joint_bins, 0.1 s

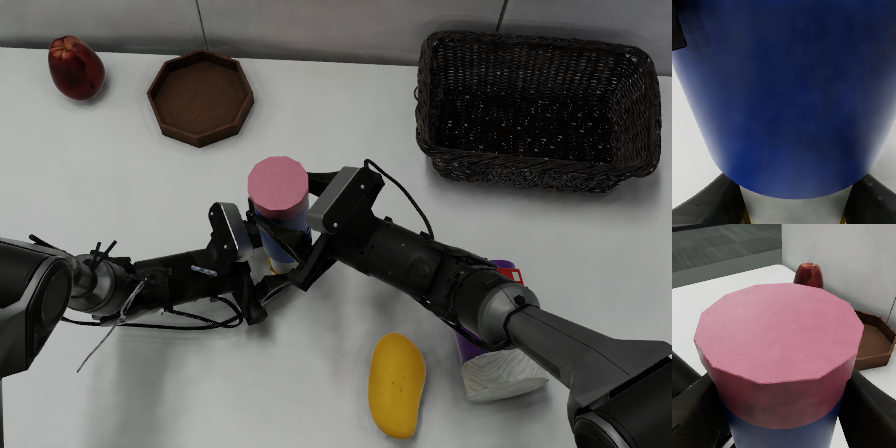R joints 35 115 -63 -43 -38 29, 385 67 179, 47 84 -26, 87 -49 0, 58. L joints -10 131 -51 58 -57 -7, 387 68 25, 41 -83 -39, -90 -44 -1, 48. Camera 16 -16 951, 41 3 -91, 7 -100 0

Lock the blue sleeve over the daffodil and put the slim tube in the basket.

128 129 129 129 127 126 121 128 128 128 128 128 128 94
